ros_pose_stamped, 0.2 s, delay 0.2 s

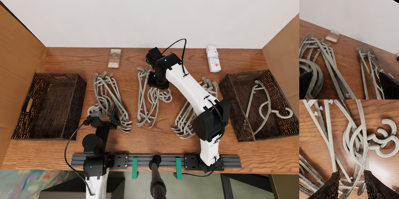R 381 6 149, 10 17 -98, -17 -97 -18, 31. L 241 238 171, 99 -7 -14, -1 -93 36, 89. Camera 61 31 791, 36 1 -93, 1 -100 -1
right_pose: {position: {x: 0.3806, y: 0.0061, z: 0.1494}, orientation: {x: -0.991, y: 0.090, z: -0.045, w: 0.087}}
right_gripper: {position: 0.0310}
left_pose: {position: {x: 0.2407, y: 0.2377, z: 0.1705}, orientation: {x: 0.745, y: 0.115, z: 0.641, w: 0.145}}
left_gripper: {position: 0.0886}

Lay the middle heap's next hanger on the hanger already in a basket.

right_pose: {position: {x: 0.3754, y: 0.0054, z: 0.1407}, orientation: {x: -0.992, y: 0.091, z: -0.032, w: 0.082}}
right_gripper: {position: 0.0319}
